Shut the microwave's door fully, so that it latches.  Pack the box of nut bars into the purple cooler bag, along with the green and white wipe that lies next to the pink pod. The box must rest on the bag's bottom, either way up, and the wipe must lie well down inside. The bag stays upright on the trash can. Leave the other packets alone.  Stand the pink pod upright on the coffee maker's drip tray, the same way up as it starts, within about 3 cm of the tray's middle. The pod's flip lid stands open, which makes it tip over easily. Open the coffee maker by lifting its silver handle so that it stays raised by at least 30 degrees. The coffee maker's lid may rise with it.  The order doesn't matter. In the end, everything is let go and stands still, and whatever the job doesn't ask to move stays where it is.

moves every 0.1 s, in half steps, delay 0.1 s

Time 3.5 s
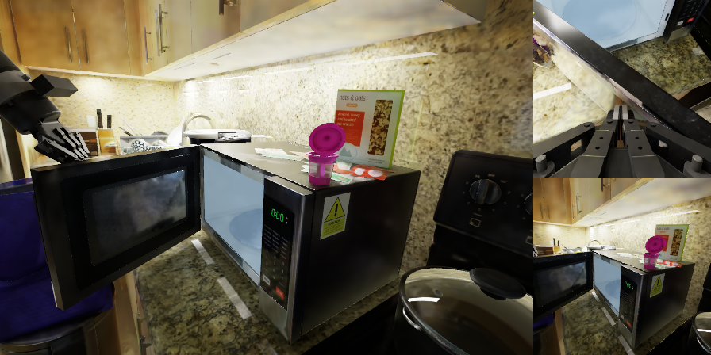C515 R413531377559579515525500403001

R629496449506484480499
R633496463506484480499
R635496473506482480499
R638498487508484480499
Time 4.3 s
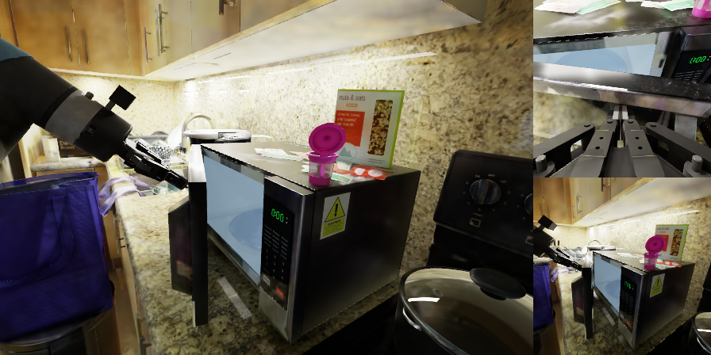C515 R462531368572560535545500411001

R601496530508488484499
R570496523506490490499
R548496517504494492499
R522494508
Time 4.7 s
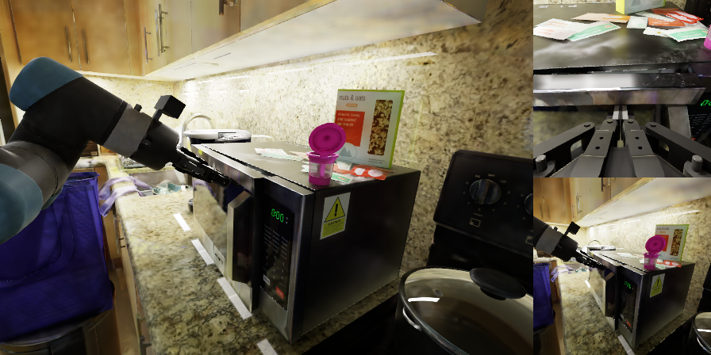C515 R479531373573553543551500414001

R510494504
R502494502
R502496500
R502496500
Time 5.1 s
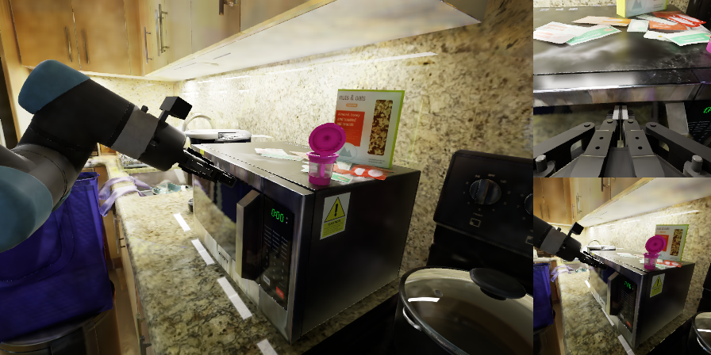C515 R481530373573551545552500415001

R502496500
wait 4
R490484492500500500540
R482468484500500500540
R503448466500520498540
R529440457500540496540
